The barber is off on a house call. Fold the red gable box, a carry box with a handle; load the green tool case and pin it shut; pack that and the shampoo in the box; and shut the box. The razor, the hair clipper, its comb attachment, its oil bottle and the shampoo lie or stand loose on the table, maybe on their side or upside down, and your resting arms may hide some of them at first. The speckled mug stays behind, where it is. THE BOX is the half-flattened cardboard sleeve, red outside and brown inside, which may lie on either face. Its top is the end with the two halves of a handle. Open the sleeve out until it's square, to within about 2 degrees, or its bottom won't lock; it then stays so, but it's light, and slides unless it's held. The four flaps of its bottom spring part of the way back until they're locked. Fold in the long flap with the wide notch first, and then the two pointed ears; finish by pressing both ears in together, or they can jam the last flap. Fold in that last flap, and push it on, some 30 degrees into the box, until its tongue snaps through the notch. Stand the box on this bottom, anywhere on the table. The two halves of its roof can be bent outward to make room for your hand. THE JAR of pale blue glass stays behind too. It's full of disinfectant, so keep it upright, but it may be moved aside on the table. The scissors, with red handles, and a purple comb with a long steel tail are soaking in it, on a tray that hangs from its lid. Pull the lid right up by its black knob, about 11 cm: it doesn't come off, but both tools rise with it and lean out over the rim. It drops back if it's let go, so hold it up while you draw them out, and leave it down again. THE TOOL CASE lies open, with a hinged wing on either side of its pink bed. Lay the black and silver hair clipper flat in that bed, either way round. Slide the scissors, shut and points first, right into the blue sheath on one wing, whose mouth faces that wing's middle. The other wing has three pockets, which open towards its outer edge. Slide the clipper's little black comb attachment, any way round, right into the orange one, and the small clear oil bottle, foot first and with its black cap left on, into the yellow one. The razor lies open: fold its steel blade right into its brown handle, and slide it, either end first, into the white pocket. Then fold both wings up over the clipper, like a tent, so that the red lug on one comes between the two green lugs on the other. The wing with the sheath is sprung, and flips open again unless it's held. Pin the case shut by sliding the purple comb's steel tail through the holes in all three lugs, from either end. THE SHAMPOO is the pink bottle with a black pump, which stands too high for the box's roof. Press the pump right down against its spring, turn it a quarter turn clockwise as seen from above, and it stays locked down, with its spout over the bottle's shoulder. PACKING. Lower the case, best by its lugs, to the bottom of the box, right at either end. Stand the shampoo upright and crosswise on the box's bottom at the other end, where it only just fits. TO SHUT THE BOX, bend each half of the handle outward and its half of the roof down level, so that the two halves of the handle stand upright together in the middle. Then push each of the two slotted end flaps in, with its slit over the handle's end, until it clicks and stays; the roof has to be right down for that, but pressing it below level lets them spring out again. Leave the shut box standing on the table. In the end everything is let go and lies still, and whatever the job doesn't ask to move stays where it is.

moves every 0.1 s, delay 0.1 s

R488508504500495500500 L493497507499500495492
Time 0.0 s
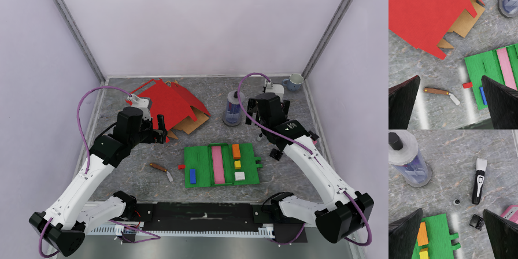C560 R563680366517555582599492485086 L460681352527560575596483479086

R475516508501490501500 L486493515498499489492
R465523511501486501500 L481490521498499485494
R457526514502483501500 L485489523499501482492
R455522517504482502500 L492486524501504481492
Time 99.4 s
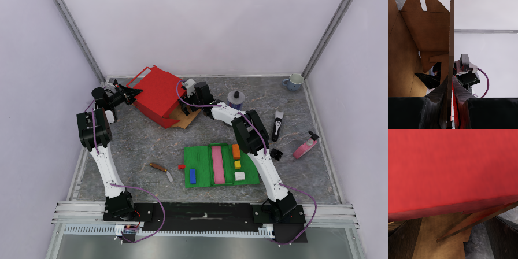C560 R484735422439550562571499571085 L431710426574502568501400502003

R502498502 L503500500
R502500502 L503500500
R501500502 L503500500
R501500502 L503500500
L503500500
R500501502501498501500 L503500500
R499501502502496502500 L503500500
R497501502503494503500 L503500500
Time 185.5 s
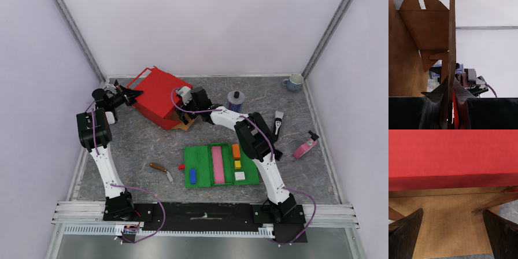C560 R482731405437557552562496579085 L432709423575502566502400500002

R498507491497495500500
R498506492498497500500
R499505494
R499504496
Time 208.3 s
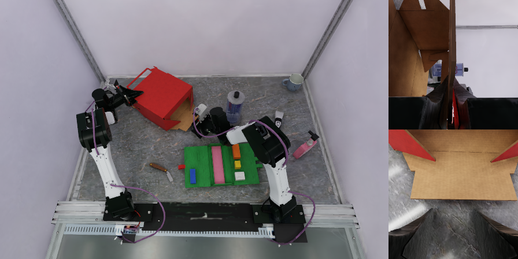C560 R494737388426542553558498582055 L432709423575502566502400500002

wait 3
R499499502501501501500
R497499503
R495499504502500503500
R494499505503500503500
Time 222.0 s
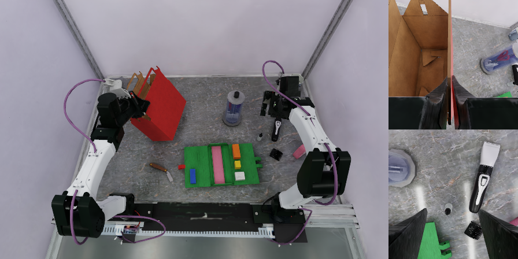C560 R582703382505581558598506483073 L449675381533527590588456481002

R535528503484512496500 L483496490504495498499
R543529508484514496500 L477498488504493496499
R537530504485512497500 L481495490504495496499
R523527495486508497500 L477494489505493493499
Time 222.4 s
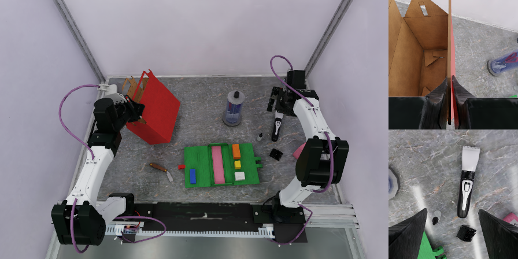C560 R592706387513584552596503472073 L442677378526528593589457488002

R509522489488504498500 L472494488505492492499
R503517490490502498500 L476496489505493492499
R501517492491501499500 L475494488505493491499
R501517492491501499500 L475495488505493491499
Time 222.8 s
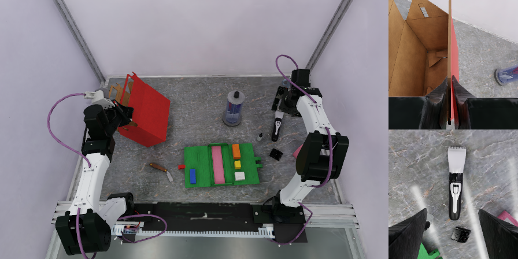C560 R595707386515586549595501469073 L431677376514526595588453500002

R501517492491501499500 L482495489505496492499
R501517493492501499500 L479495489505495492499
R500513494494500499500 L484495490505497492499
R499506496 L484496489505497492499
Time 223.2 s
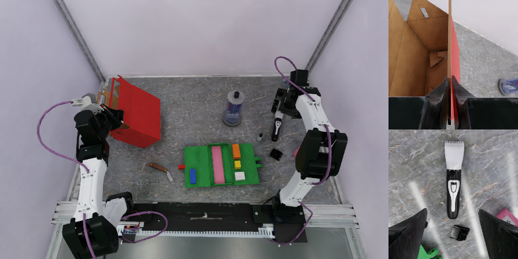C560 R595711385516589543595498468073 L421678373504526597585448510002

L491496492505499493499
L496495493505500494499
L498495494505502495499
L496495494505501495499
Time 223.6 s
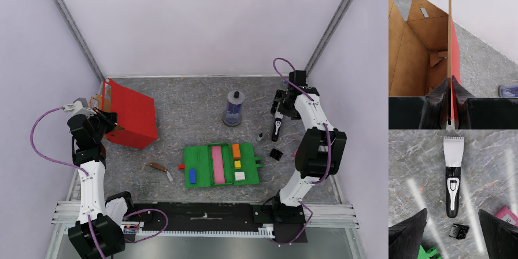C560 R595711384516589542595498468073 L415679371498525597582445516002

L496495495505501495499
L500495496505502496499
L501495496505502496499
L501495496505502497499
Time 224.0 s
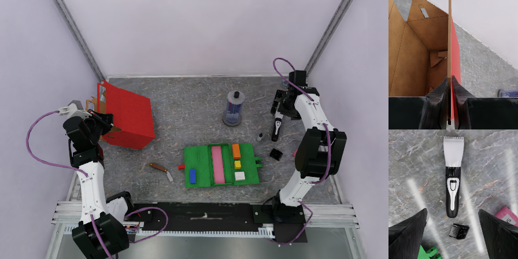C560 R595711384516589542595498468073 L411679370495525597579442519002

L499495496505502497499
L501495497505503497499
L504495498505504497499
L508494499505505498499
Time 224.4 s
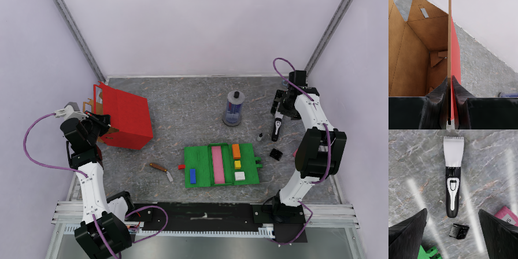C560 R595711384516589542595498468073 L409679369492525596578441522002

L510494499505505498499
L509494499505505498499
L509494499505505498499
L508494500505505499499
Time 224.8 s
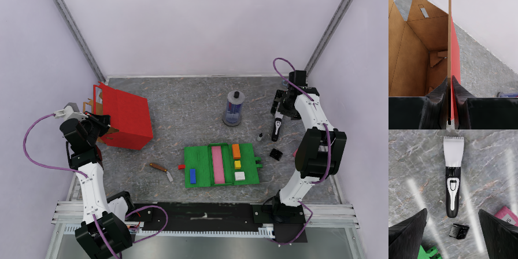C560 R595711384516589542595498468073 L410679368494525597578440520002

L506494501504503500499
L503493502504502501499
L500493502503500501499
R500498501 L500494501
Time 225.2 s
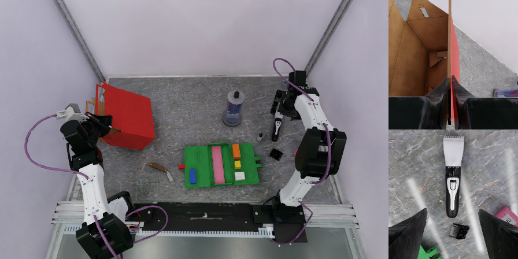C560 R595712384516589542595498468073 L411678368497522598577439516002

R500498501 L499498501
R500498501
hold
hold
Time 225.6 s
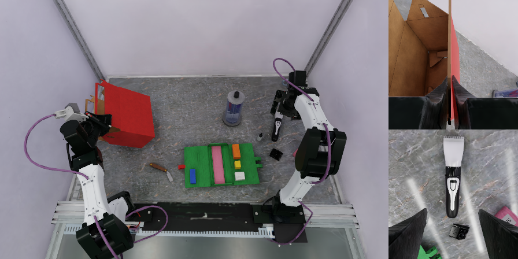C560 R595711384516589542595498468073 L411677369497521598578439515002

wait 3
L493500494498500500499
L488500488
L488502486497500500499
L493504486497502501499
L504507491497504501499
L509512495497505502499
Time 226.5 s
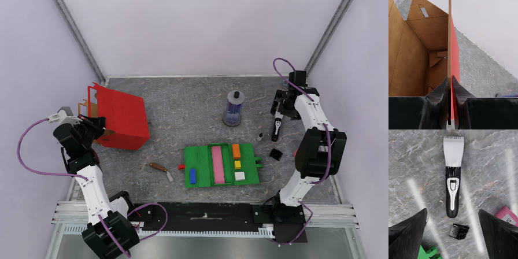C560 R595711384516589542595498468073 L406678365493522597577439519002

L508512497497504501499
L507513497497503501499
L516507500497503504499
L526503502496503508499
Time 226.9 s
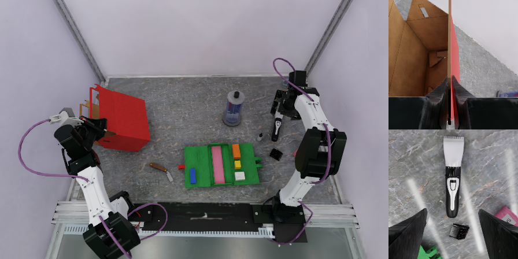C560 R595711384516589542595498468073 L407679365494522597578440519002

L535501504496502512499
L534502504495500515499
L528503503494496516499
L521503504494494518499
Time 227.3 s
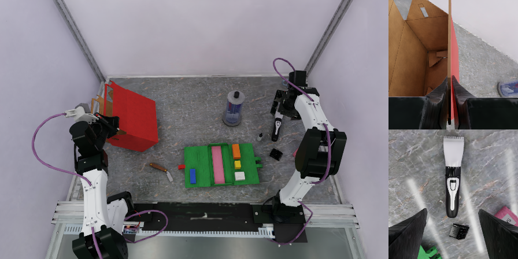C560 R595711384516589542595498468073 L422678367501522598585449511002

L517505504493492519499
L516507504493492521499
L516508505493491522499
L516507505493492522499
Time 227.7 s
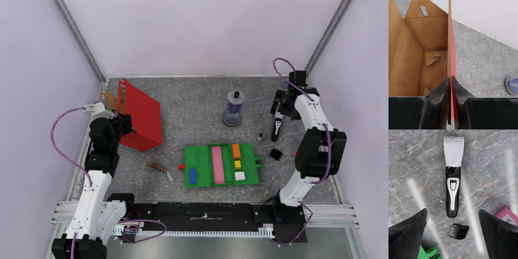C560 R595711384516589542595498468073 L434678368498523597592462511002

L514509506493491523499
L513510506494491523499
L513512505495492522499
L511515504495492521499
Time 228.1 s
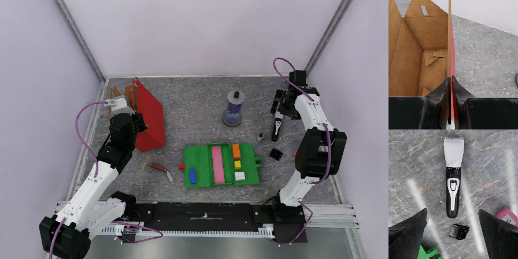C560 R595711385516589543595498468073 L445680371494526596597478512002

L500513502495492517499
L498512501495492516499
L499511501496493513499
L503509501496494512499
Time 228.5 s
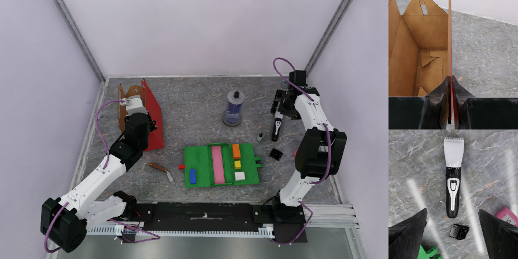C560 R595711385516589543595498468073 L448684372487527595598489516002

L503506501497496509499
L501504501497496508499
L499503500498496507499
L502503500498497507499
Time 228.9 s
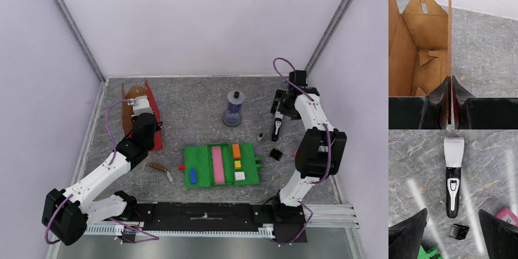C560 R595711385516589543595498468073 L451686373485527595598493518002

L504504501498498507499
L504504501498498506499
L504504501498498506499
L502502500498498506499
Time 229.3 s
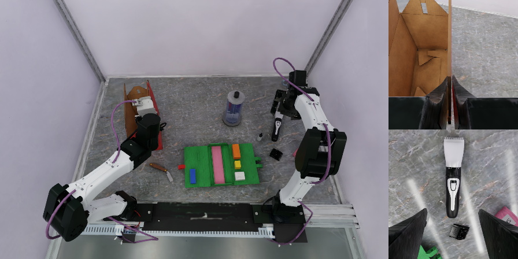C560 R595711385516589543595498468073 L453687373484527595598496518002

L500502500497498505499
L499502500497498505499
L499502500497499504499
L499502499497499504499
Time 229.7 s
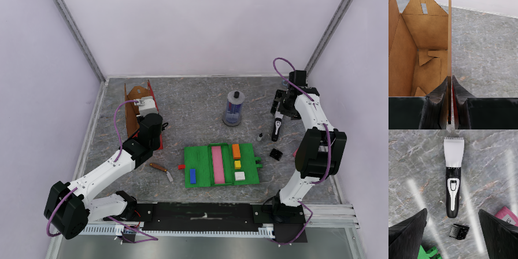C560 R595711385516589543595498468073 L453687373483527595598497519002

L499502499497499504499
L499502499497499504499
L498502498498499503499
L497503498498500503499
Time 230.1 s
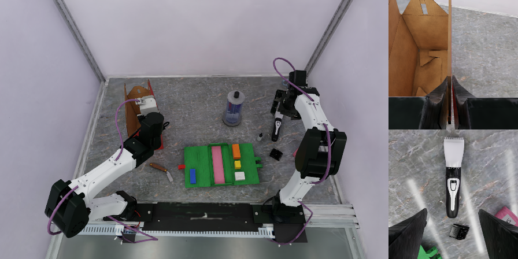C560 R595711385516589543595498468073 L454687374482527594598498520002

L497503498
L497503498
L497503498
L498503498
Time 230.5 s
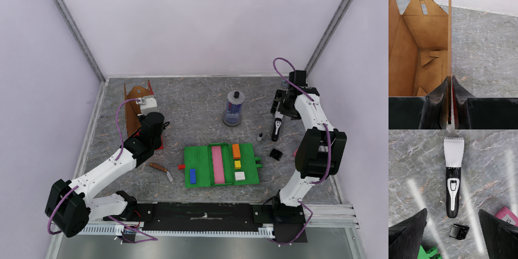C560 R595711385516589543595498468073 L454687374482527594598499519002

L498503498
L498503498
L498503498
L498503499
